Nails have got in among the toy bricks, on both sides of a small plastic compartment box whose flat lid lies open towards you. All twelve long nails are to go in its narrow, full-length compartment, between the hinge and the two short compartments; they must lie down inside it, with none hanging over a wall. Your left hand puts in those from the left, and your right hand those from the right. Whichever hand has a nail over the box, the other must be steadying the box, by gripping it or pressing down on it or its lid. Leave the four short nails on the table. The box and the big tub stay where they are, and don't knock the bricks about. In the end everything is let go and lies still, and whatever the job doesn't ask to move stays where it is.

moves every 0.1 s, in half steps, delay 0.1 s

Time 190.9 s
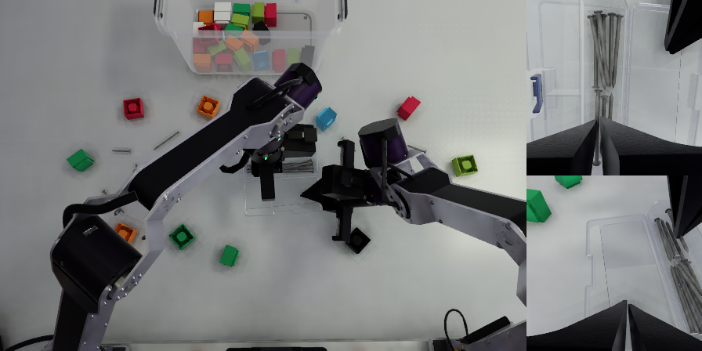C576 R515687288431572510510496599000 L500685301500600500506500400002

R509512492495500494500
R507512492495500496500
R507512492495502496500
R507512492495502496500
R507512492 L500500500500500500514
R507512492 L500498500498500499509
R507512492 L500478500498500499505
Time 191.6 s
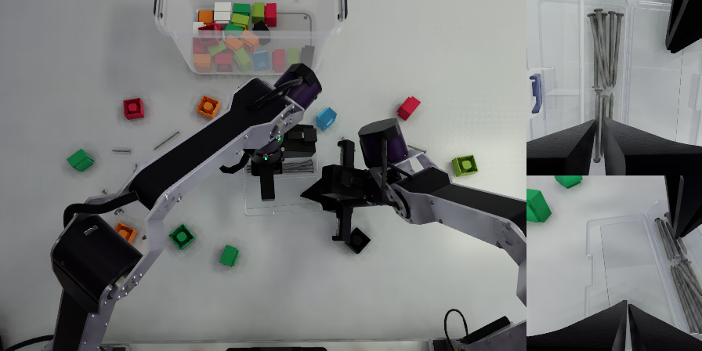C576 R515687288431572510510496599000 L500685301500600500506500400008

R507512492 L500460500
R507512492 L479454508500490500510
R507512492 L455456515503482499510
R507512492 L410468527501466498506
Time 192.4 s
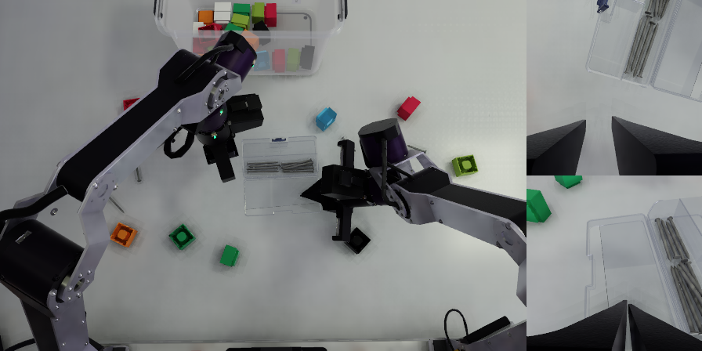C576 R515687288431572510510496599000 L477677308500600499534499406020

R507512492 L365498536502452501500
R507512492 L400502525503464499500
R507512492 L434506517501476498500
R507512492 L469504507500486500500
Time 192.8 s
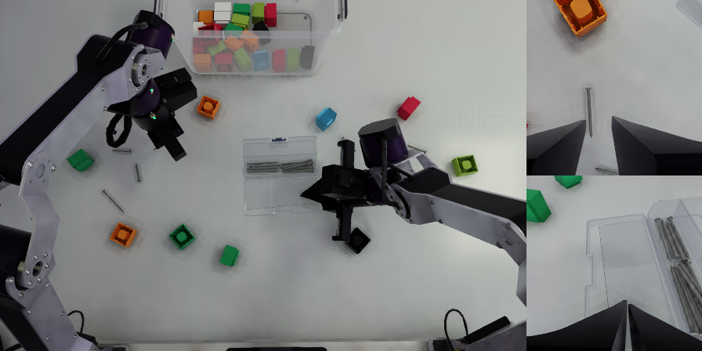C576 R515687288431572510510496599000 L455677314500600500558500418020

R507512492 L491500503500494500500
R507512492
R507512492
R507512492
R507512492
R507512492
R507512492
R507512492 L506522502
R507512492 L511546505501498498500
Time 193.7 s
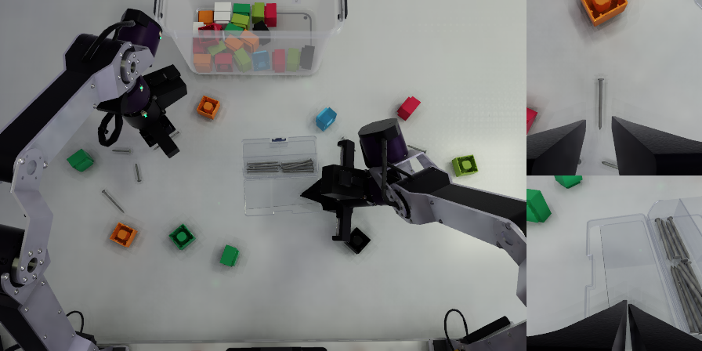C576 R515687288431572510510496599000 L452678315500600500561500421020

R507512492 L510554501
R507512492 L508552494
R507512492 L506536495
R507512492 L503524497
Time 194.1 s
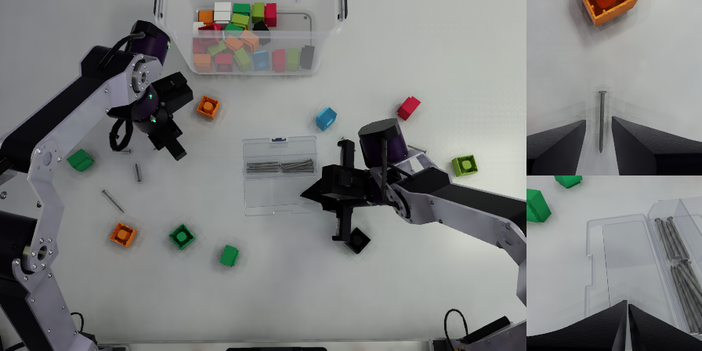C576 R515687288431572510510496599000 L453686316500600500562500421020

R507512492 L503512497
R507512492 L503506499
R507512492 L503504499498500499480
R507512492 L503504499498500499480
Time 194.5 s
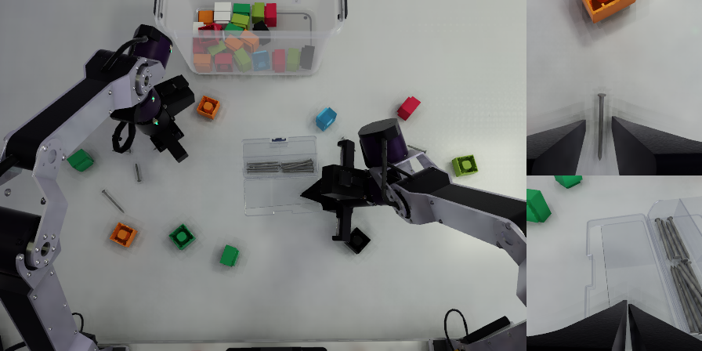C576 R515687288431572510510496599000 L454688316500600500561500421015

R507512492 L501488498500500500491
R507512492 L501472498
R507512492 L501454498
R507512492 L501440504
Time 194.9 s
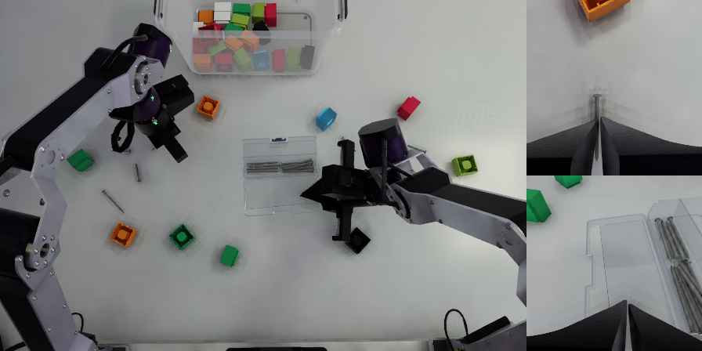C576 R515687288431572510510496599000 L454686315500600498562499421002

R507512492 L503458505
R507512492 L501480504
R507512492 L500494500
R507512492
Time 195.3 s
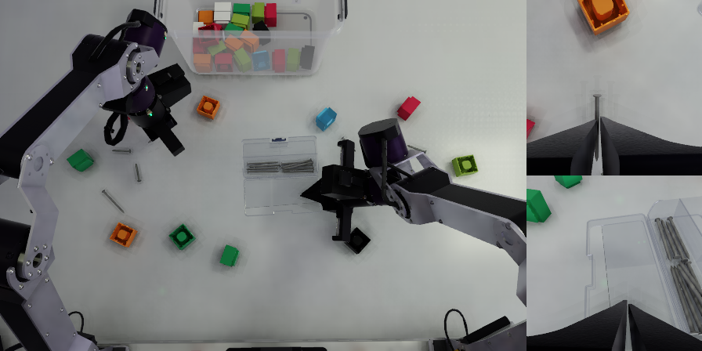C576 R515687288431572510510496599000 L454679316501600500562500421002

R507512492
R507512492
R507512492
R507512492
R507512492 L523490493500508500499
R507512492 L547482485500518500499
R507512492 L591480472500534500499
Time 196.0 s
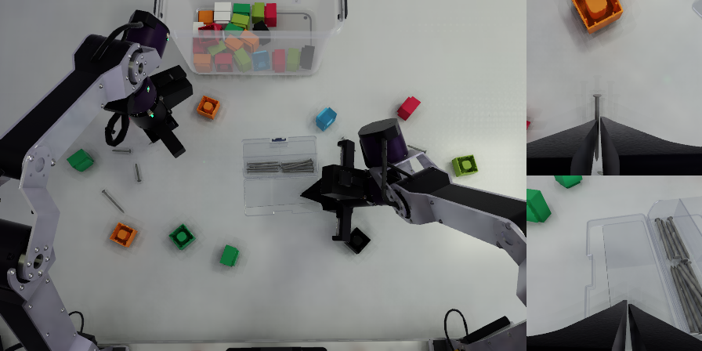C576 R515687288431572510510496599000 L456679314500600499560499420002

R507512492 L623484463502546501499
R507512492 L640492453500552500499
R507512492 L643498452500554500499
R507512492 L636504454500550500499
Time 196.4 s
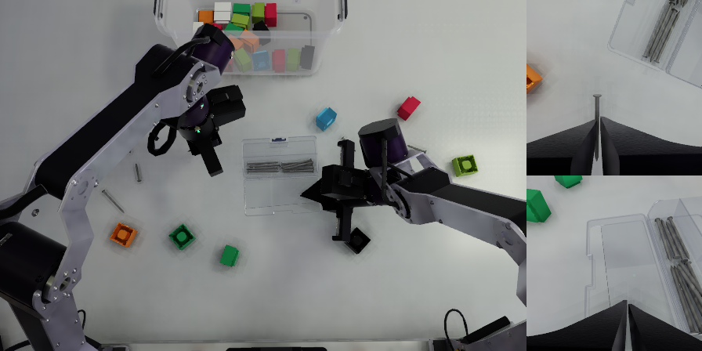C576 R515687288431572510510496599000 L477676307500600499535500407002

R507512492 L629508456500548500499
R507512492 L594514466500536500499
R507512492 L563520478500524500499
R507512492 L530534491498510499499
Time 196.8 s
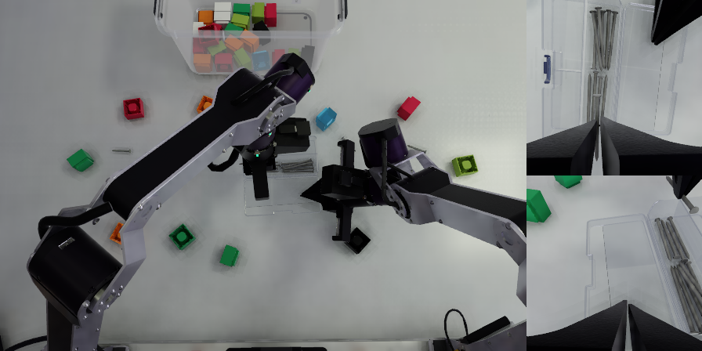C576 R515687288431572510510496599000 L498677300500600500509500400002

R509512492 L511546499
R507512492 L504542501
R507512492 L499532497
R507512492 L500518500
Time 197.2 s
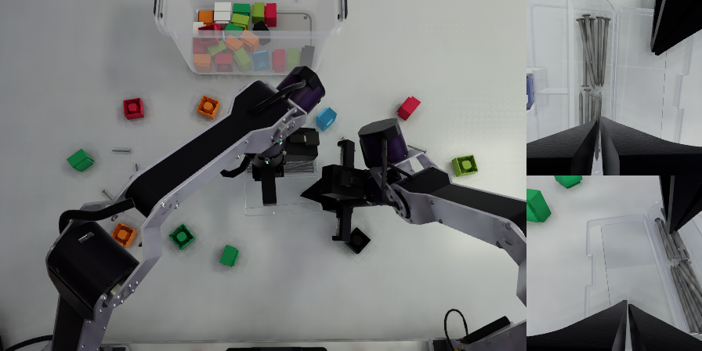C576 R515687288431572510510496599000 L500683299500600499506499400002

R507512492 L502508501
R507512492 L502504501
R507512492
R507512492
R507512492
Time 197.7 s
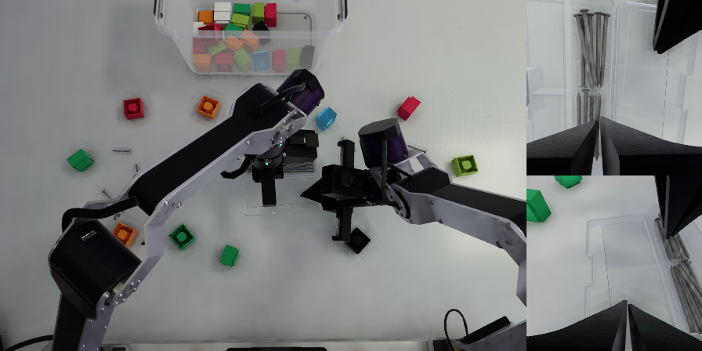C576 R515687288431572510510496599000 L500684299500600499506499400002

R507512492
R507512492
R507512492
R507512492 L500500500502502501514
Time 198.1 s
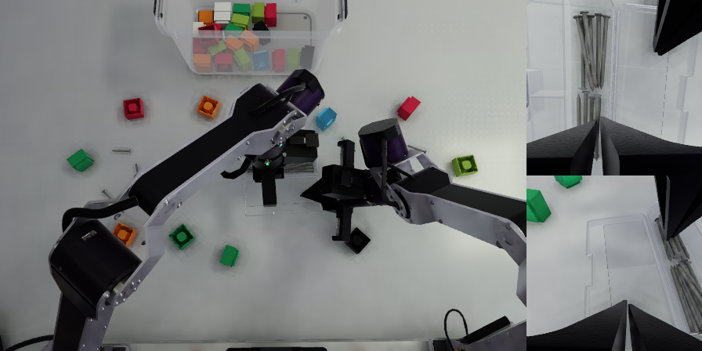C576 R515687288431572510510496599000 L500685299500600499506499400002

R507512492 L500498500502500501509
R507512492 L500478500500500500505
R507512492 L499458502
R507512492 L484454499502482501510
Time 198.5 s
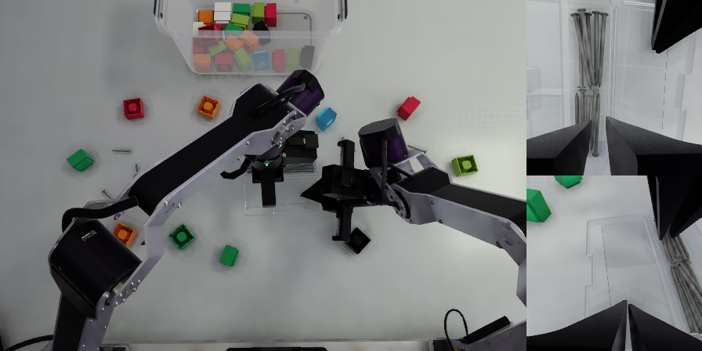C576 R515687288431572510510496599000 L500684298499600498506498400011

R507512492 L466458496503464499510
R507512492 L426470488502434501506
R507512492 L397478481500412500500
R507512492 L385486479502404501500
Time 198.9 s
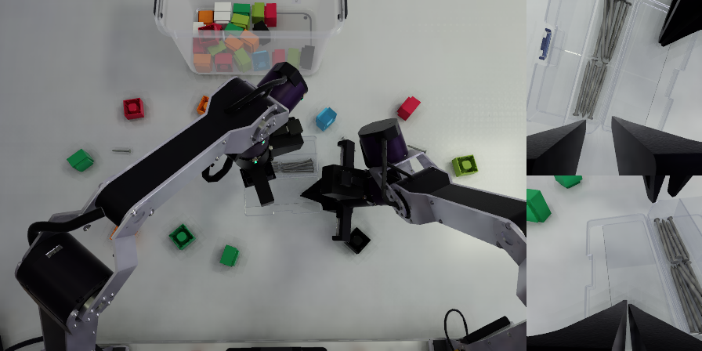C576 R515687288431572510510496599000 L492678297500600499539499408020

R507512492 L385490479502402501500
R507512492 L386492477502402501500
R507512492 L386492477502402501500
R507512492 L385494479502402501500
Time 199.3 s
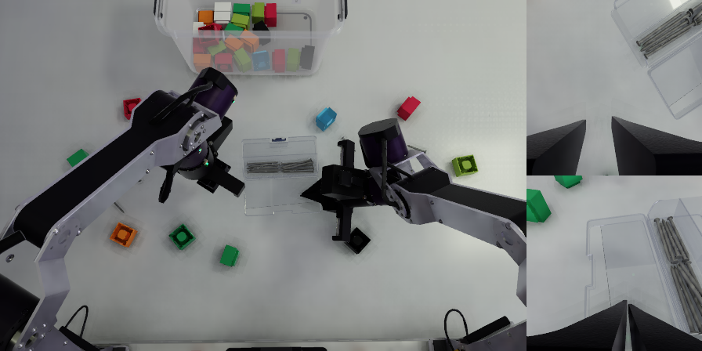C576 R515687288431572510510496599000 L471677294500600498589499454020

R507512492 L385494479502402501500
R507512492 L385494479502402501500
R507512492 L386494477502402501500
R507512492 L389496478502406501500
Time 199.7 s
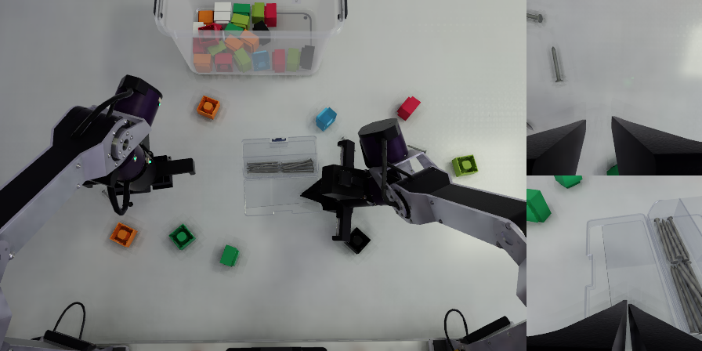C576 R515687288431572510510496599000 L449677290500600498598500521020

R507512492 L393500479502408501500
R507512492 L423504486502434501500
R507512492 L449508490502458501500
R507512492 L476504497502480501500
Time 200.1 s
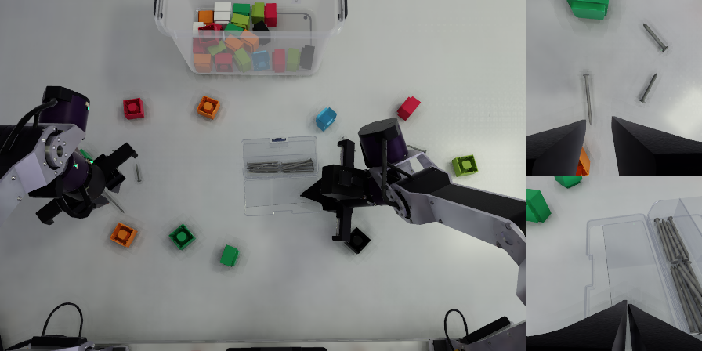C576 R515687288431572510510496599000 L432677287501600499574500567020

R507512492 L490502497502492501500
R507512492
R507512492
R507512492
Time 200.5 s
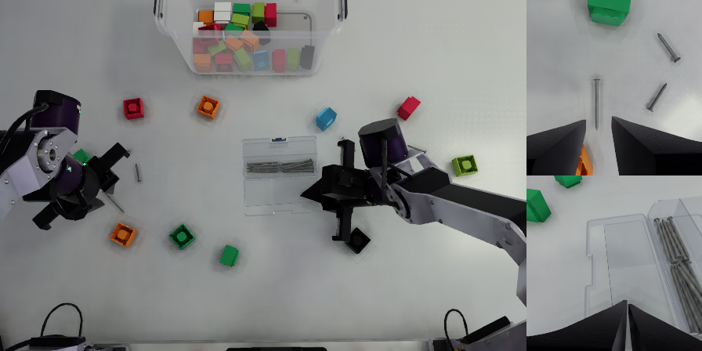C576 R515687288431572510510496599000 L430678286501600500570500571020

R507512492
R507512492
R507512492
R507512492
R507512492 L492522504
R507512492 L487546507498498499500
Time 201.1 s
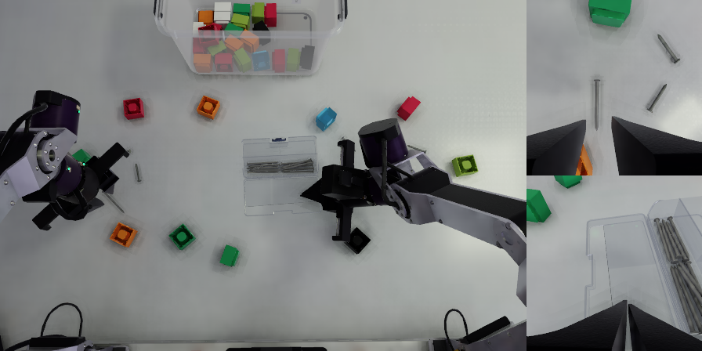C576 R515687288431572510510496599000 L430678287501600501570499572020

R507512492 L489554501
R507512492 L495552494
R507512492 L500536494
R507512492 L500524494
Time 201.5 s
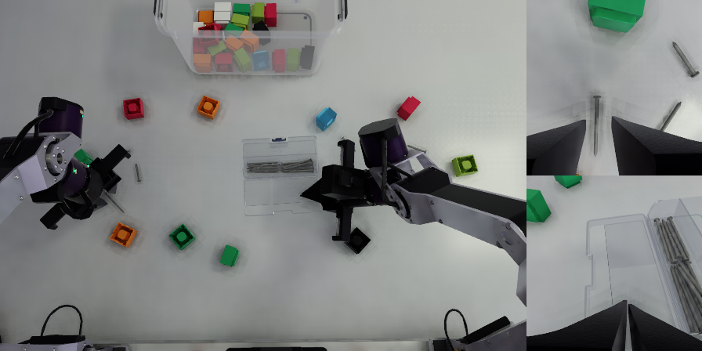C576 R515687288431572510510496599000 L428686288501600501568499573020

R507512492 L499512497
R507512492 L501506498
R507512492 L501504498500502500480
R507512492 L501502498500500500480
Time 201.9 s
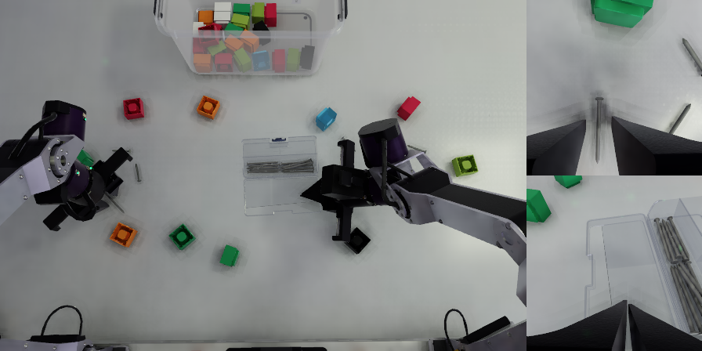C576 R515687288431572510510496599000 L428688287501600501568499573014

R507512492 L501486496498500499492
R507512492 L501470496
R507512492 L500454500
R507512492 L500442508
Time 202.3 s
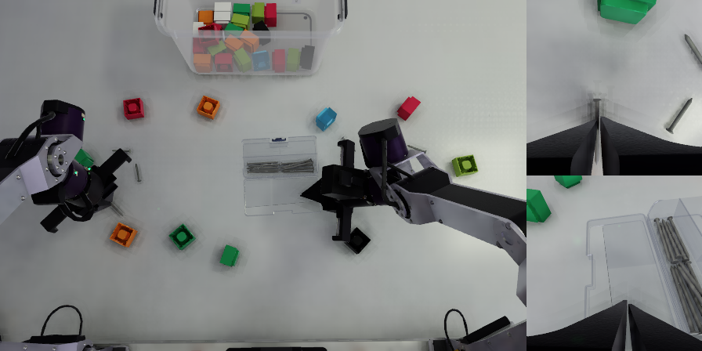C576 R515687288431572510510496599000 L428685286501600498568501573002

R507512492 L500460506
R507512492 L500480506
R507512492 L501494503
R507512492
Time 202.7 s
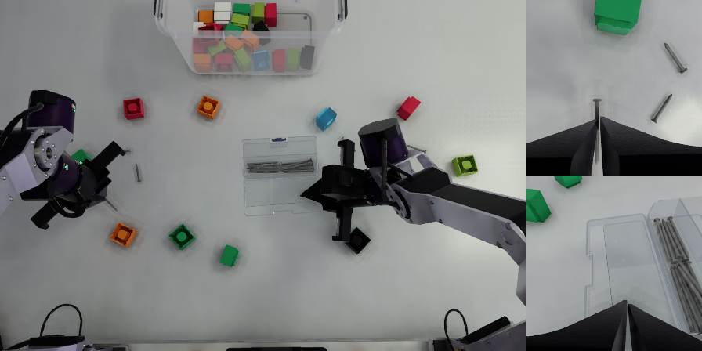C576 R515687288431572510510496599000 L428679287501600500568500573002

R507512492
R507512492
R507512492
R507512492
R507512492
R507512492
R507512492 L520490504500520500499
R507512492 L539482508500538500499
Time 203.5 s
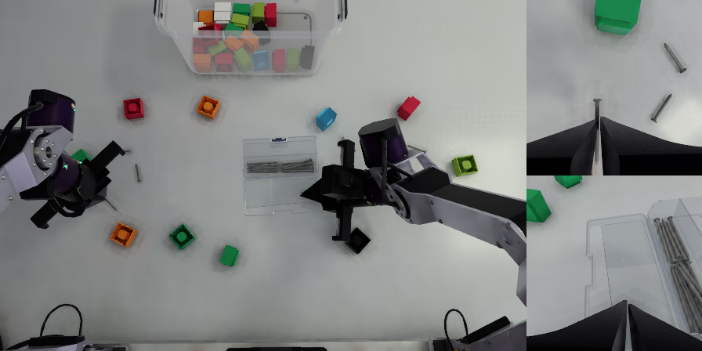C576 R515687288431572510510496599000 L429679287501600500570500572002

R507512492 L576482517502568501499
R507512492 L602488523502590501499
R507512492 L616496524500600500499
R507512492 L619502522498602499499
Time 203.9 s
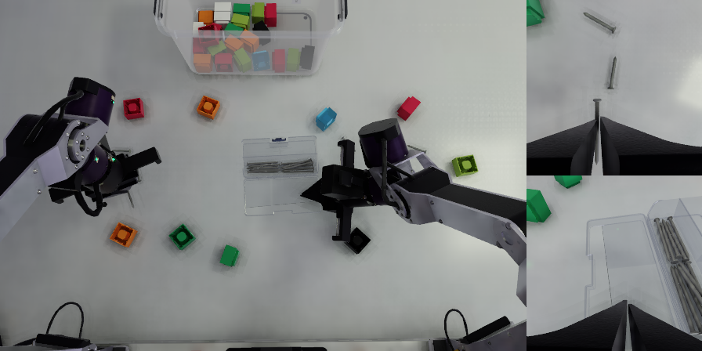C576 R515687288431572510510496599000 L443676290501600501595499531002

R507512492 L619504522497602501499
R507512492 L619504520499600502499
R507512492 L619506520500600500499
R507512492 L617506520499600502499
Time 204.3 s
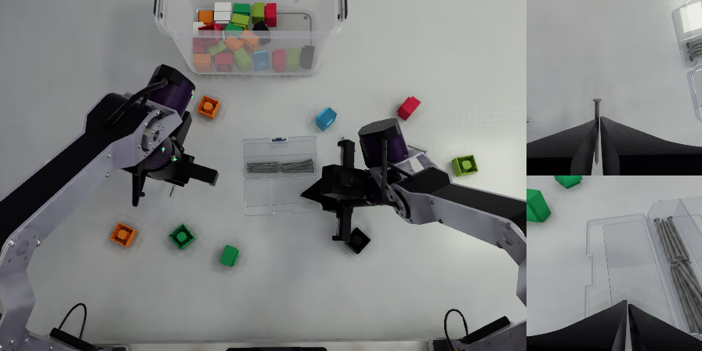C576 R515687288431572510510496599000 L465675295501600500592499461002

R507512492 L617508520497598501499
R507512492 L619508520497598501499
R507512492 L613510520499592502499
R507512492 L609514519500588500499
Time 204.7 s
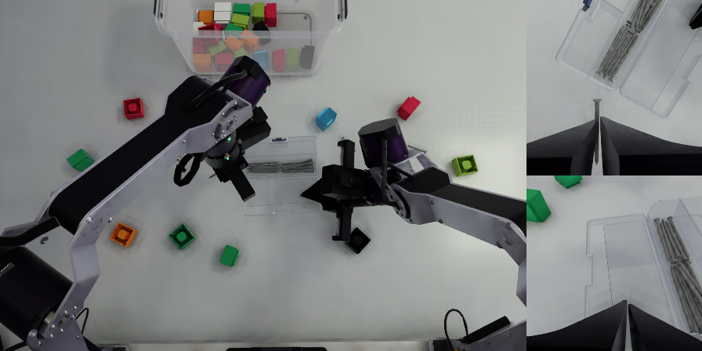C576 R515687288431572510510496599000 L486675298500600500545500411002

R507512492 L580520512499564502499
R507512492 L554526508497538501499
R507512492 L525538501497518501499
R507512492 L508550500
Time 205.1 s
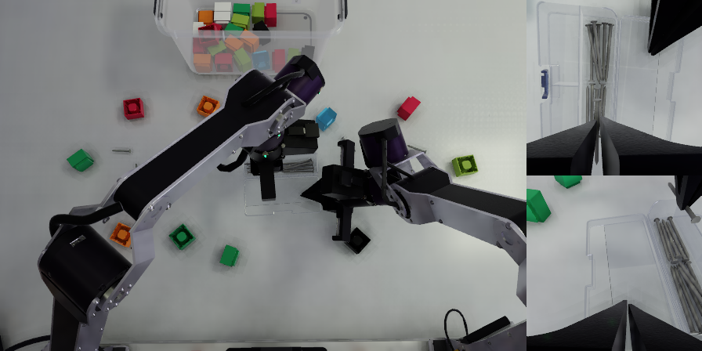C576 R515687288431572510510496599000 L500678300500600500507500400002

R507512492 L501544498
R507512490 L497532497
R507512492 L498518499
R507512492 L502508501
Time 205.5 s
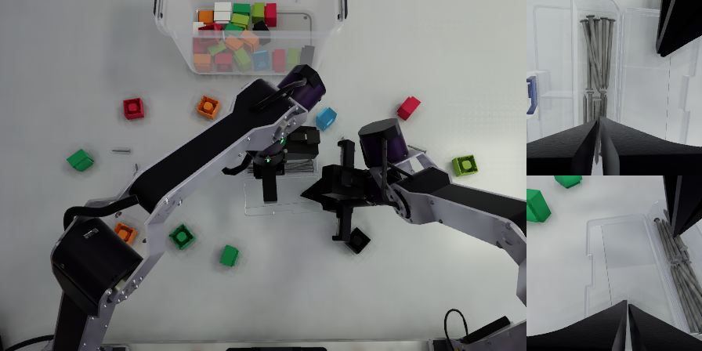C576 R515687288431572510510496599000 L500684300500600500506500400002

R507512492 L502504501
R507512492 L500504500
R507512490 L500504500
R507512492 L500504500
R507512492 L502504501
R507512492
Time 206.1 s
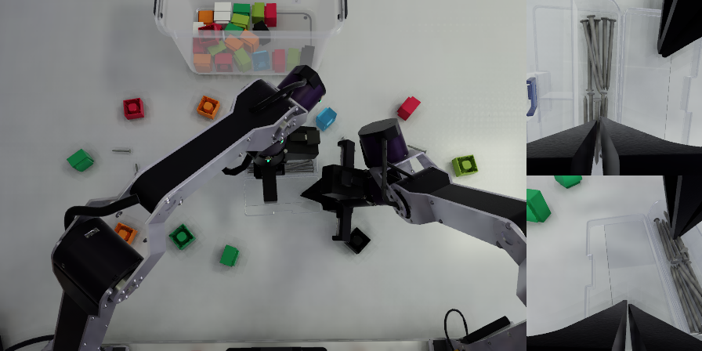C576 R515687288431572510510496599000 L501684300500600500506500400002

R507512492
R507512492
R507512492
R507512492 L500500500500500500514
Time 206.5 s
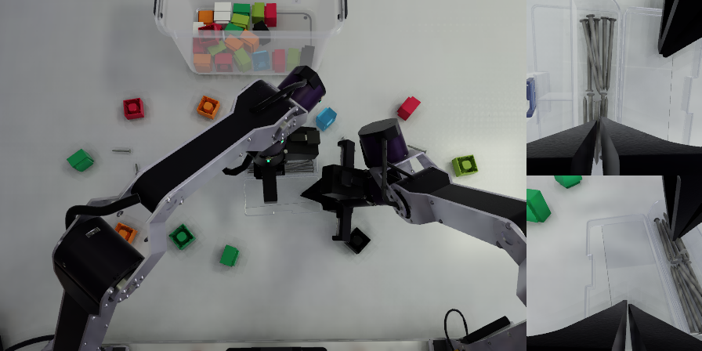C576 R515687288431572510510496599000 L501684300500600500506500400002

R507512492 L500498500500500500509
R507512492 L500480500500500500505
R507512492 L500462500
R507482492 L500446500
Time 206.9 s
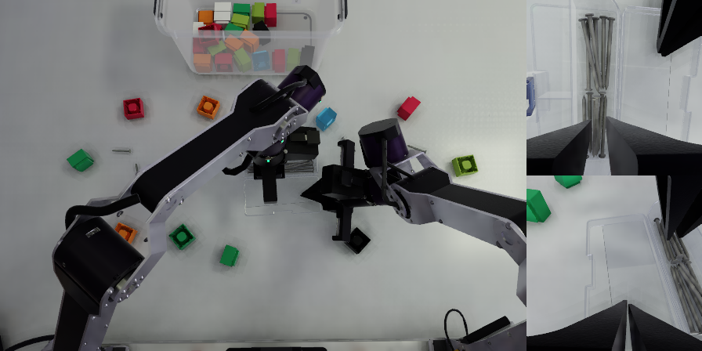C576 R515687288431572510510496599000 L500683300499600499506499400011

R507454492 L501436503
R521434492501500498514 L487442496503500499510
R526418504509500505514 L469450491503500499510
R551392503508500507538 L440442477500500500528
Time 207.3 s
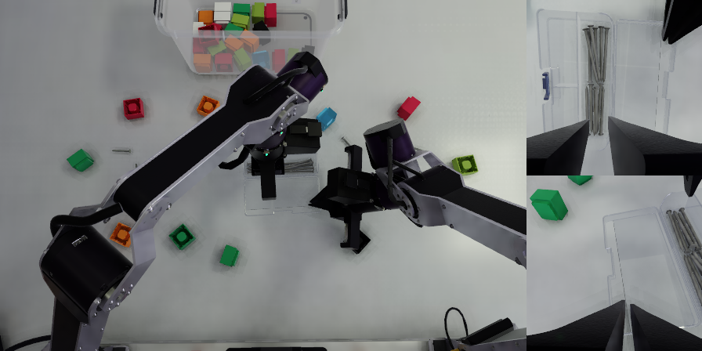C576 R519683283435576505510502599008 L499674300500600500505500400017

R570370499508500507529 L419432471499498502523
R558384508512506508525 L432438477500496500520
R537410516514506509511 L454454486503496499509
R515448511511502505505 L477476493
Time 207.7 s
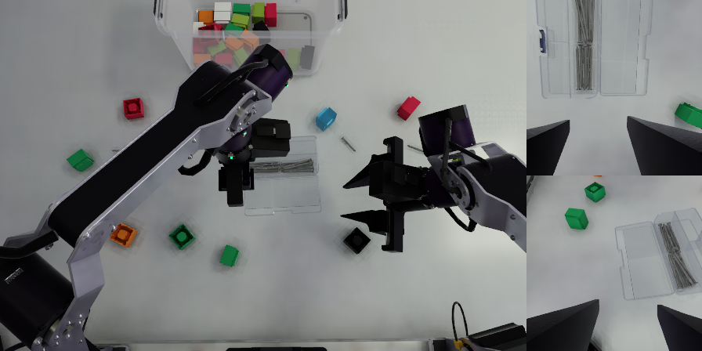C576 R530666281435576505510502599047 L488664295500600500505500400047

R503470511507502504500 L489490495
R497482510505500504500 L495496496
R498484508505500504500 L495500496
R498486508505500504500 L495498496
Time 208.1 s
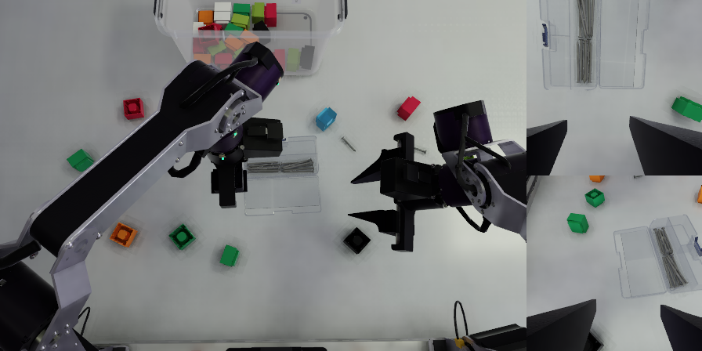C576 R532663281434575507511501599049 L487662295500600500506500400050

R496486507505500504500 L496498499
R496488505
R497492503
R499496502
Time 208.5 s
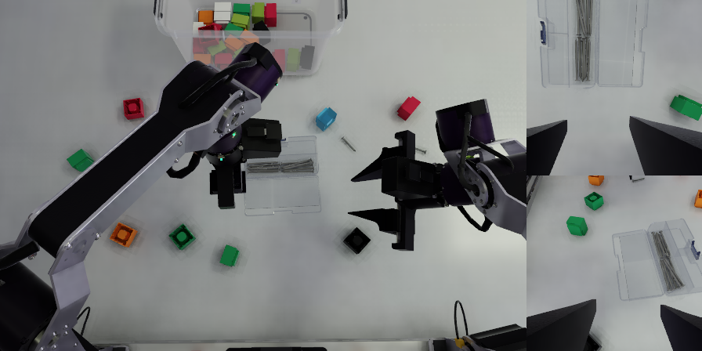C576 R532662282434574508511499599049 L486662294500600500506500400050

hold
hold
hold
hold
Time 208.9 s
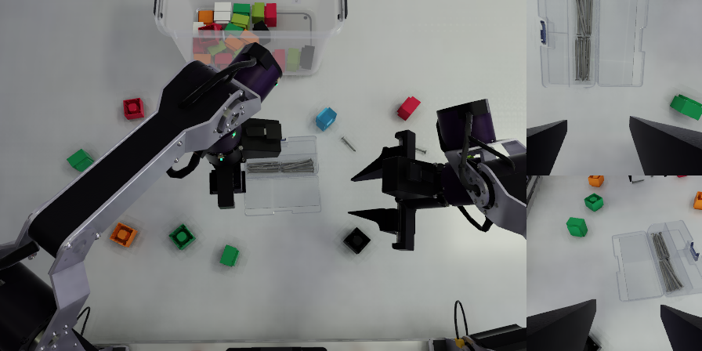C576 R531662282433574508511499599049 L486662294500600500506500400050

hold
hold
hold
hold
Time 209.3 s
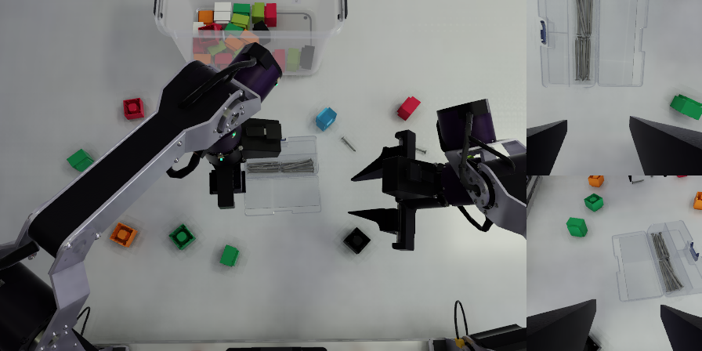C576 R531662282433574508511499599049 L486662294500600500506500400050

hold
hold
hold
hold
